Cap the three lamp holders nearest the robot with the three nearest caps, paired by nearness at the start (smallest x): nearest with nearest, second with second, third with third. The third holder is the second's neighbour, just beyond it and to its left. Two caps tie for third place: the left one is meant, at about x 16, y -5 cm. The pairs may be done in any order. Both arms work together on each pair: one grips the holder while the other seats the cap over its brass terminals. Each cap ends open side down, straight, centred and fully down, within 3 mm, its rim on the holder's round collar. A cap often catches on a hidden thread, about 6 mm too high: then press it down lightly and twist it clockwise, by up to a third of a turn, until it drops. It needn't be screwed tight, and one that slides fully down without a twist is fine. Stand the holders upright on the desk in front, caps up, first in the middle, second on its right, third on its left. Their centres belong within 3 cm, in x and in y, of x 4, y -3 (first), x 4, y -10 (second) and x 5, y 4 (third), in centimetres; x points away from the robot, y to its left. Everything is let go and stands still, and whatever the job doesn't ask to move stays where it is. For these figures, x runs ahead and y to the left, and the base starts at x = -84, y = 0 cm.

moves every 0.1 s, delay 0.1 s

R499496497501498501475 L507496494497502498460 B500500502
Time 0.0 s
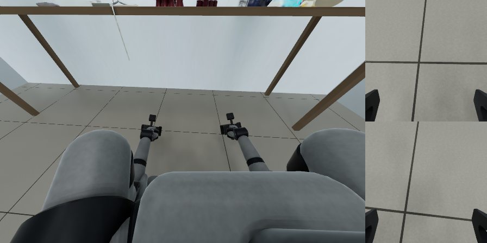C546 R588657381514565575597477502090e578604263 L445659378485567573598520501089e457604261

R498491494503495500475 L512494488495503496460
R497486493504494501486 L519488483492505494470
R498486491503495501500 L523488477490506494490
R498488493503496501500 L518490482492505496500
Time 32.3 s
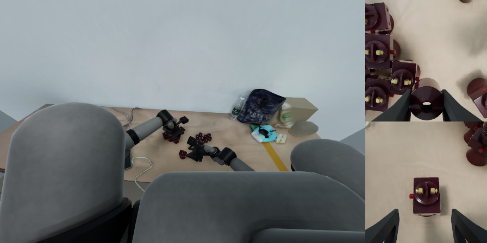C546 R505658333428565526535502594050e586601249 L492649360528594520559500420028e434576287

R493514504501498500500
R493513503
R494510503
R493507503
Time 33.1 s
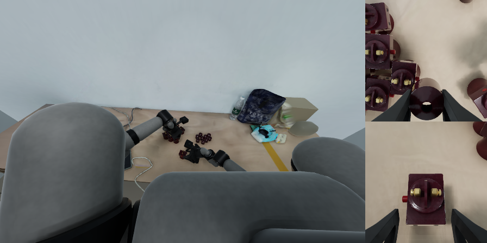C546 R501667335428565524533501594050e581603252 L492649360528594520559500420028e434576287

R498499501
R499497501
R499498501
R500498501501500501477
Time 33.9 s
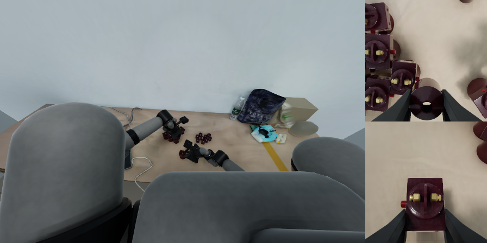C546 R500667335427564525533500595033e581603252 L492649360528594520559500420028e434576287

R500500500500500500494
R500500500500500500504
hold
R504496498
R506491497
R507481498
R505472499
R509477500500505501500
R516486500500509500500
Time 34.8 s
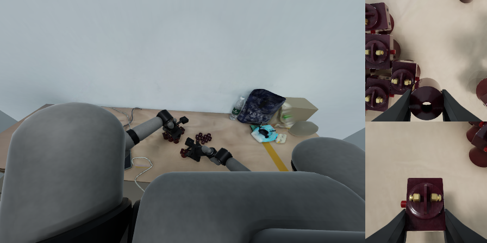C546 R504658335428564527535500594033e584602249 L492649360528594520559500420028e434576287

R525499498500514500500
R530503498500517500500
R534505499499519500500
R532505498499519501500
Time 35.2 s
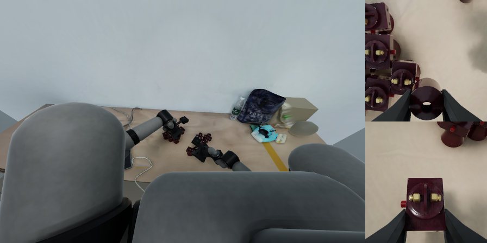C546 R516660336436565542555500583033e586602241 L492649360528594520559500420028e434576287

R528506499500516501500
R522508497500513501500
R512509499500508501500
R504511500501504501500
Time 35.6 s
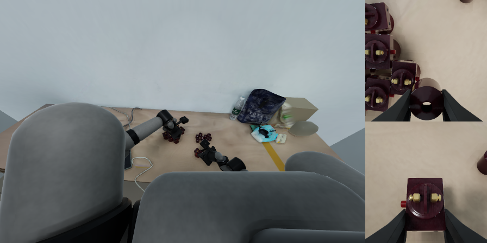C546 R526664335445565552569500572033e584603234 L492649360528594520559500419028e434576287

R500509502
R501508502
R499501503501501500514
R500500502500501500510
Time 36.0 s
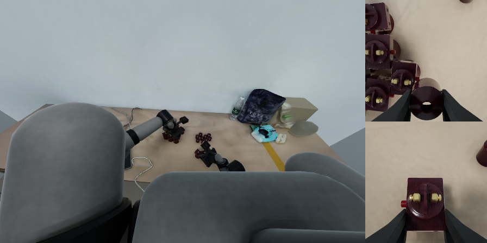C546 R526667335445564553570501571036e583603233 L492649360528594520559500420028e434576287

R500500501500501500506
R500498502
R500497502e504498503
R500497502e504497503
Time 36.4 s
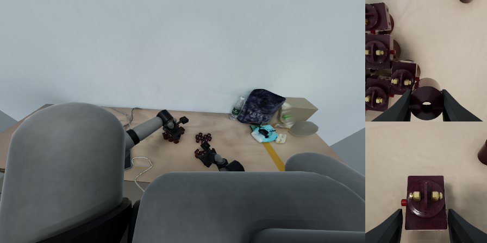C546 R526668336446564554571501570043e583604233 L492649360528594520559500420028e434576287

R500497501
hold
R500499500502500501500 L504498498
R499499500503500503500 L507498495
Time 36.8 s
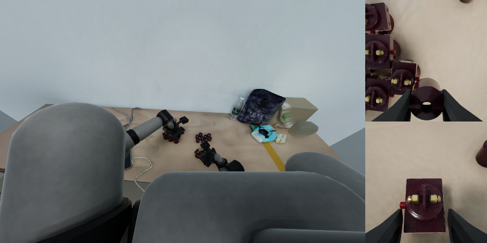C546 R526667336445563555571500571043e583603233 L492649360528594520559500420028e434576286

R500500499506500506500 L518497488500498499500
R501501499508500509500 L526496483
R500503497508500510500 L536498477499498498500
R498502496508499510500 L536497477
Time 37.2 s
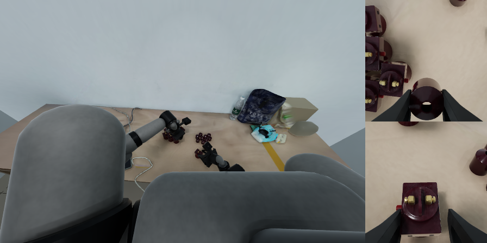C546 R527667337440551561571499571043e582604232 L498648355526594521561501421028e437580285

R496499498508499509500 L535497478500498499500
R498499498507500509500 L534496478
R498499499508500509500 L535496477499498498500
R498500498508500509500 L535496478499498498500
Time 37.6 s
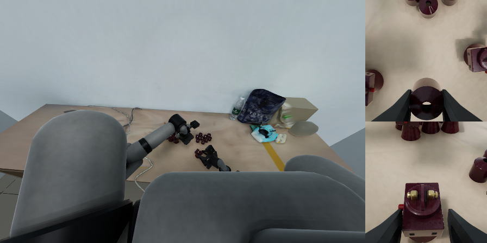C546 R526667337434536566571499571043e579605230 L510647348525594522563502423028e444588282

R498500498506499508500 L532497479499498498500
R499498500506499507500 L527498482
R499498501505500506500 L522498485500498499500
R499497502505500505500 L517498488
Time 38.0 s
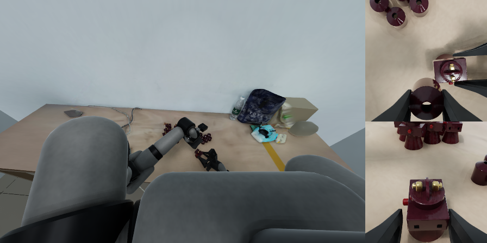C546 R526668335432525569571500571043e576607231 L520646342525594523566500425028e451595279

R499495502504499504500 L515500490
R500497501503499503500 L511502493
R499496502502499502500 L508504494
R499497501502500502500 L507503494
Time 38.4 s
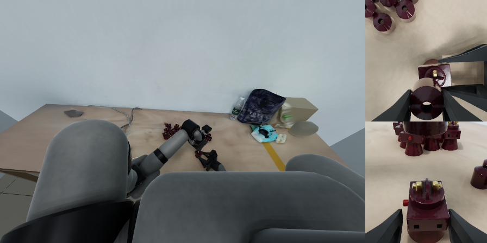C546 R526668335431519569571500571043e574607232 L524647339526594523566500425028e455598277

R499496501 L504503495
R499498501 L503504497
R500498501 L502506499
R500498501 L502508498
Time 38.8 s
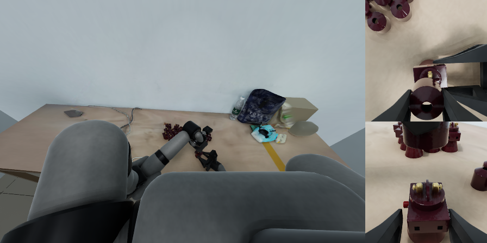C546 R526667336430518569571500571043e574608232 L525648338526594523566500425028e456598276

L502504498
L502501498e504503496
L502501498e504503496
L503500496
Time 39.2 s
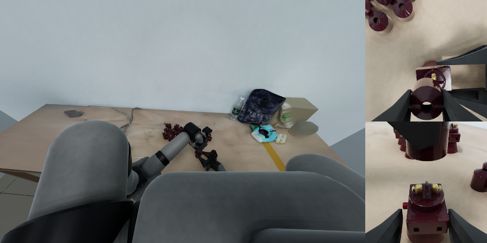C546 R526667336430517570571500571043e573608233 L524650339525594524566502425028e456598276

R500499500500500500484 L503499496
R500499500500500500484 L503499497
R500499500500500500492 L502498498
R500499500500500500494 L501498499
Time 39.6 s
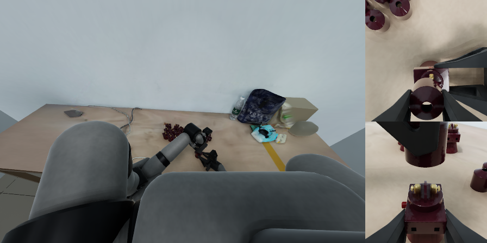C546 R526667336430517570571500571033e573608233 L525650338525594523566501425028e456599275

R500499500500500500494 L501499499
R500499500500500500494
R500499500500500500504
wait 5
L501501499
L503502497
L503503498
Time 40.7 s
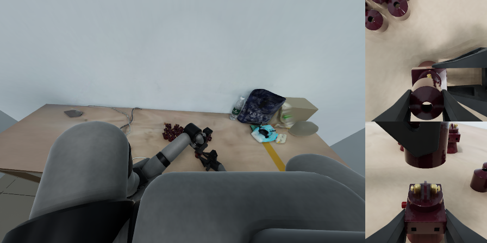C546 R526667336430517570571500571033e573608233 L525651338526594523566500425028e457599275

L502504499
L500504501
L499506501
L499505500
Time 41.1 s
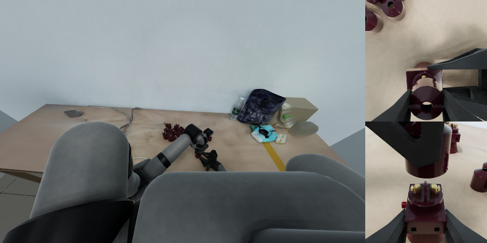C546 R526667336430517570571500571033e573608233 L526652337526594522566499425028e457599274

L499505500
L499506500
L498507500
L499506500
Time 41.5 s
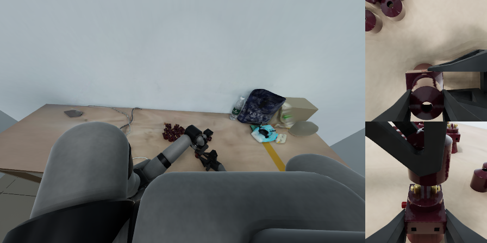C546 R526667336430517570571500571033e573608233 L526653337526594523566500425028e457600274

L499506500
L499507500
L500507499
L500507499
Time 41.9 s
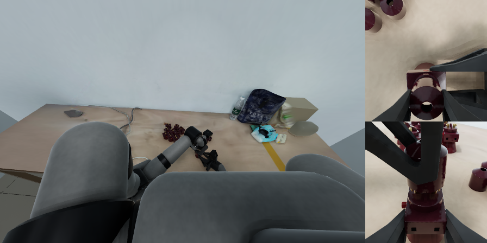C546 R526667336431517570571500571033e573608233 L526655338526594523566500425028e457600274

L500507499
L500507499
L500506499
L500500500
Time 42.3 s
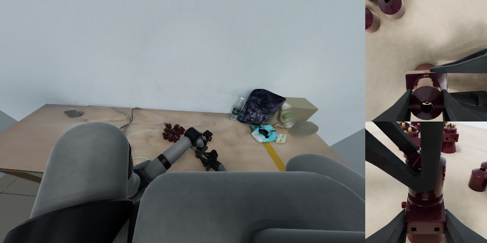C546 R526667336431517570571500570033e573608233 L526657338526594524566500425028e457600274

hold
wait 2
L500501500500502500500
L500501500500504500500
L500501499500510500500
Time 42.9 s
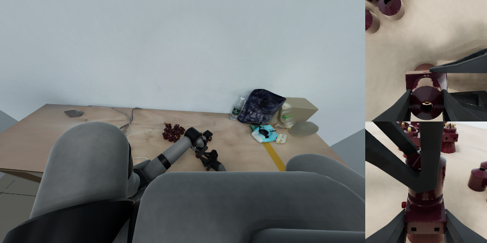C546 R526667336431517570571500570033e574608233 L527657338527594523565500424028e455598276

L499500500500515500500
L499499500500518500500
L499499500500519500500
L499499501500519500500
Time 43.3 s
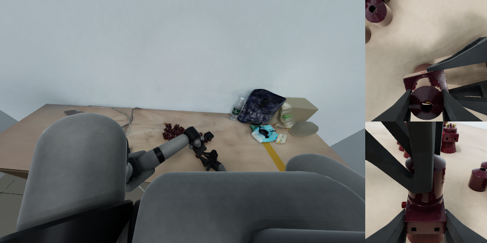C546 R526667336431517570571500571033e574608233 L526657337531594516545501411028e450589283

L500500501500519500500
L500500501500519500500
L500499501500519500500
L500499501501519500500
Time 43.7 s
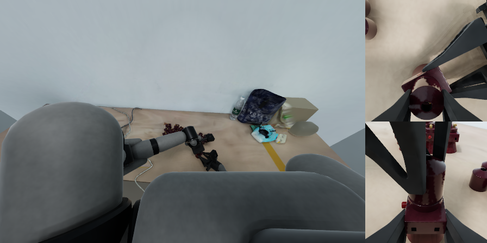C546 R526667336431517570571500571033e574608233 L526658337534594507520500402028e446579290

L500498501501519500500
L501498500500519500500
L501498500500519500500
L502499500500520500500
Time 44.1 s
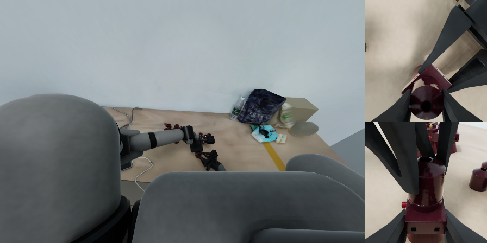C546 R526667336431517570571500571033e574608233 L526658337535594498494500400028e445572295

L502499500500520500500
L502499500500519500500
L501497499501519500500
L501497499501519500500
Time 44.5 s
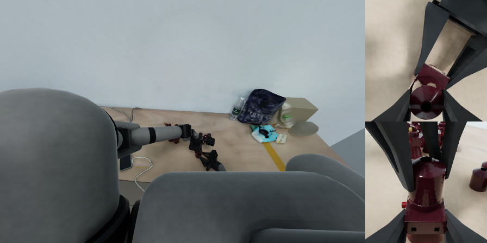C546 R526667336431517570571500571033e574608233 L526658337533594489467500406028e446567298

L501497500500520500500
L502499499499520500500
L503501498500520500500
L504502497500519500500
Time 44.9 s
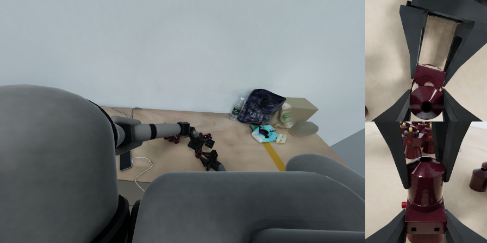C546 R526667336430517570571500571033e574608233 L526658336528594479440500420028e450565300

L503500499500519500500
L502499499500519500500
L502498499500519499500
L502498499500519499500
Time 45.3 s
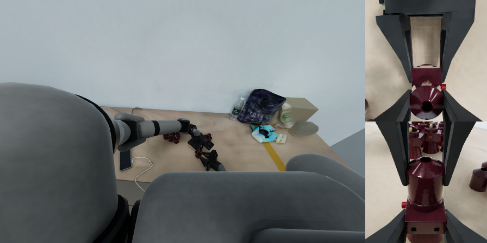C546 R526667336431517570571500571033e574608233 L526658336523594473423501436028e454564302

L502499499500519500500
L503499499500520500500
L503499499500520500500
L503500499501520500500
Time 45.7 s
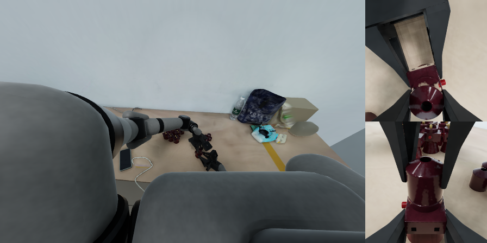C546 R526667336431517570571500571033e574608233 L526658336515594468409501459028e460564304

L503500498501520500500
L503500498500518500500
L503500498499517500500
L503500498500512500500
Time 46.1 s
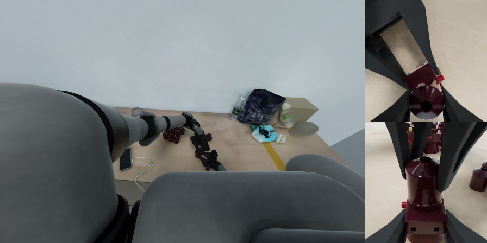C546 R526667336431517570571500571033e573608233 L525658336506594466401501483029e467564306

L503500497500508500500
L502500498500504499500
L502501498
L502501497
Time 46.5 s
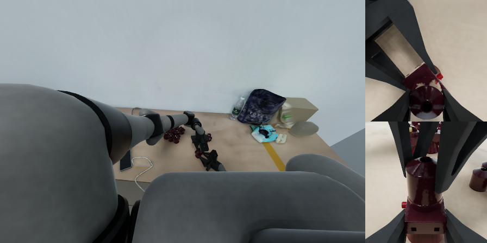C546 R526667336431517570571500571033e573608233 L525658336504594466400500490028e471564306

L502501497
L500500500500500500500
hold
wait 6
L500500499500500500517
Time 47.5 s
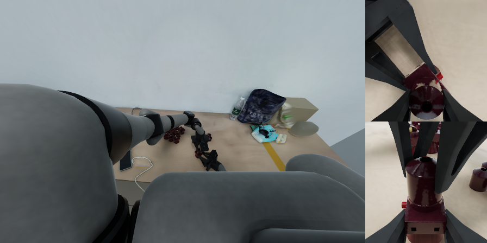C546 R526667336431517570571500571033e573608233 L525658336504594466400500490028e471564306

L500500499500500500517
L500500500500500500512
hold
hold
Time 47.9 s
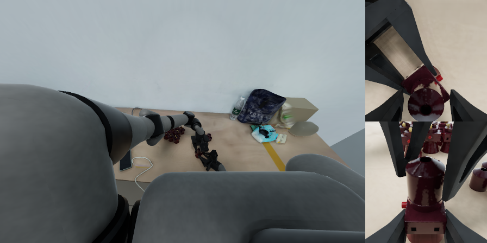C546 R526667336431517570571500571033e573608233 L525659336503594466400500490044e471564306

L501498500
L501498500
L501498501
hold
L501494501
L501489500
R500499500500500500515 L499478501
R500500500500500500515 L494470503501499501500
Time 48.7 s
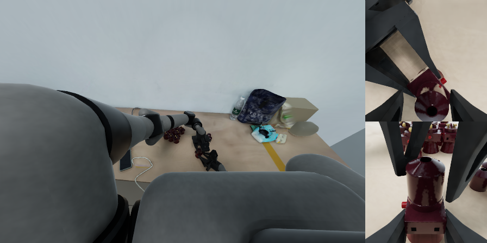C546 R526667336431517570571500571036e573608233 L527655335505593465400501491044e468562306

R500500500500500500511 L486475504501494501500
L480484504501491501500
R503498497 L470494503500486502500
R506497494 L468497502500483501500
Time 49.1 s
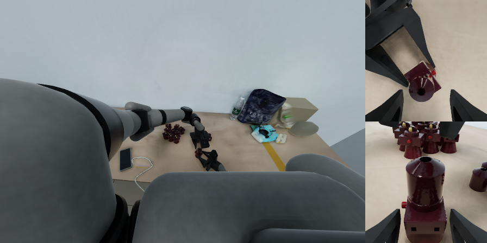C546 R526667336431517570571500571047e574607232 L521648335507594466402500480044e458557306

R512494487 L466496502500481500500
R519492481 L464496502500480500500
R515484483 L463496502501480501500
R507476488498500499500 L463496502501480501500
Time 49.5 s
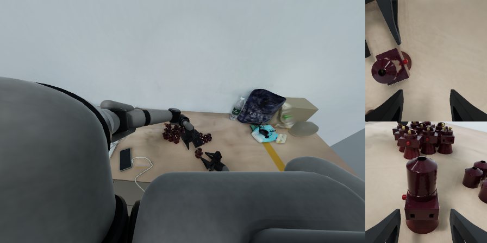C546 R532663331431517570571500570047e578605227 L509647336516594469411500454044e444553302

R498471498497501498500 L465495501500480500500
R495471503496502496500 L465495502500480500500
R484479510495503495519e511494502 L467496501500482501500
R477487516494504494519e503500511 L469496501500483501500
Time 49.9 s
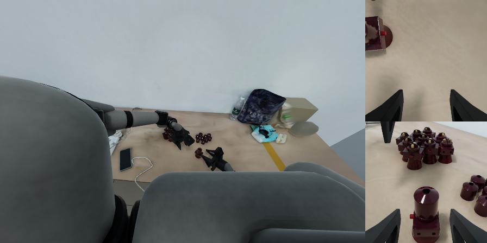C546 R529651333434523571573501568054e583602223 L496646336523594474426500432044e434548296

R478493515495503495512 L478496501501487500500
R481493520496504495500 L479497501501488500500
R476495524496504495500 L479497500500487500500
R471494524496504495500 L478496501500487500500
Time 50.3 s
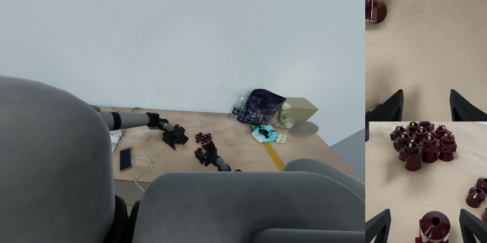C546 R517652339439537570576502565066e580604230 L487645336528594479442500419044e427544291

R474495526495505495500 L476497501500487500500
R474496527494505494500 L477496500501487500500
R473496526495504495500 L477497500500486501500
R473496526495505495500 L477497499500486501500
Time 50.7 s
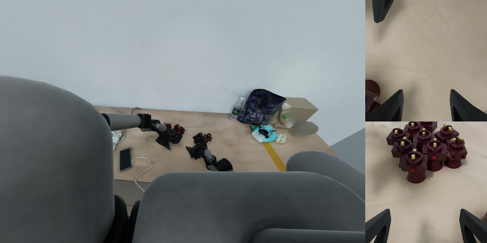C546 R507651347445546570579502562066e572608238 L479645336531594484455499410044e423542287

R473497526494505494500 L477496501501487500500
R472495525495504495500 L478496500500487500500
R476494525496504496500 L479498499500488500500
R480498520496504496500 L485498500500491500500
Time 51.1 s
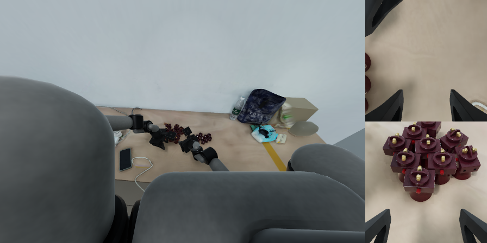C546 R496652355452556568582502557066e562610249 L471643337533594490472500404044e420539283

R482498516496503497500 L488498499500493500500
R486498513497503497500 L492499499500494500500
R491500511498502497500 L494499499500495500500
R492502508498502498500 L495499499500497500500
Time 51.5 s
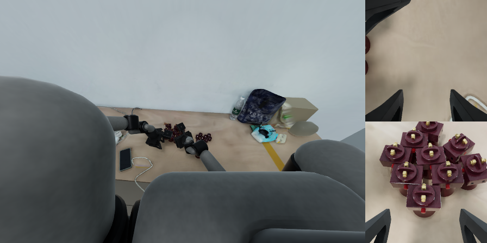C546 R490653360456561566584502554066e553609257 L467643337533594493479500402044e418538281

R495503507498502498500 L497499499500498499500
R495502506 L497499499500497499500
R497500505 L498500499
R500502503500501498500
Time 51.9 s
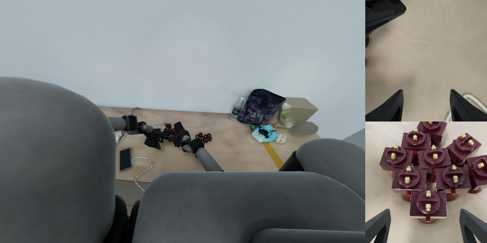C546 R488654362458563565585502553066e551609259 L466643337534594493481500402044e418537280

R501505502
R501506501
R501503501
hold
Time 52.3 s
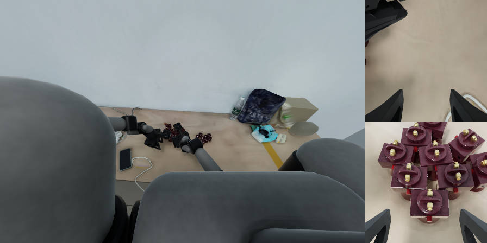C546 R488656362458564565585501553066e550609259 L466643337534594493482500402044e418537280

hold
R501500502
R501500501
hold
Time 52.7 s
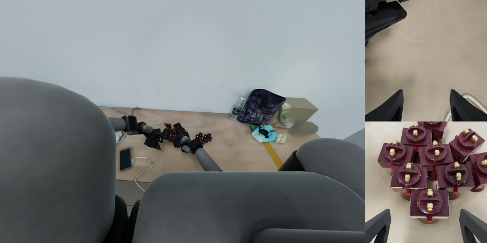C546 R488656362459564565585501553066e550609259 L466643337534594493482500402044e418537280

hold
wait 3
R500502503
R499506504499500500500
R499512507
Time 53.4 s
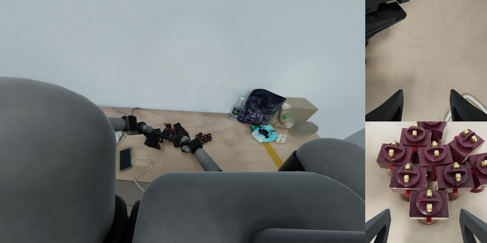C546 R488658363460564565585501552066e549608261 L466643337534594494482500402044e418537280

R498514509
R497513508
R496510506
R495509505
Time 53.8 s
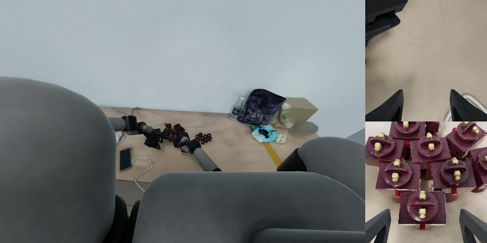C546 R487663365460564565586500552066e547608263 L466643337534594494482500402044e418537280

R496510505
R496509503
R496507503
R497503502
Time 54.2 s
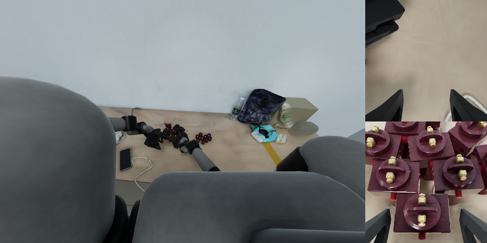C546 R487667367460564565586500552066e546607265 L466643337534594494482500402044e418537280

R498500501
R498499501
R498499500
R498499500499500501475
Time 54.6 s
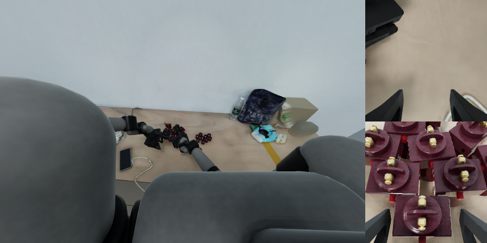C546 R486667367460564565586501552060e545607266 L466643337534594494482500402044e418537280

R499499500500500500475
R499499500500500500486
R500500499500500500494
R500500499499500500494
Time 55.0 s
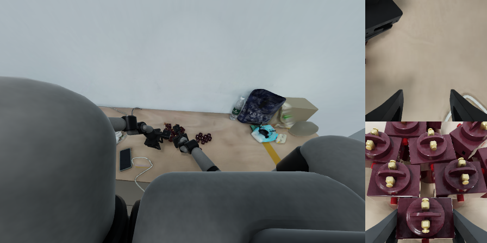C546 R486667367460564565586501552047e545607266 L466643337534594494482500402044e418537280

R500500499499500500494
R499500499500500500504
hold
R501496497
R503492495
R503479495
R503471495
R502465497500499501500
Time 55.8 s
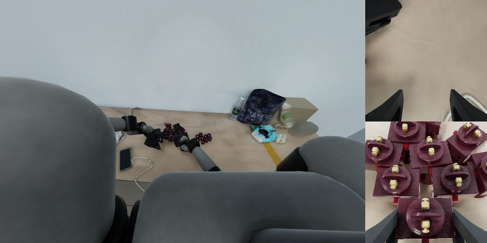C546 R487660366460565565585500552047e547607264 L466643337534594494482500402044e418537280

R503464498
R504467498
R510470494500498500500
R518471490501497500500
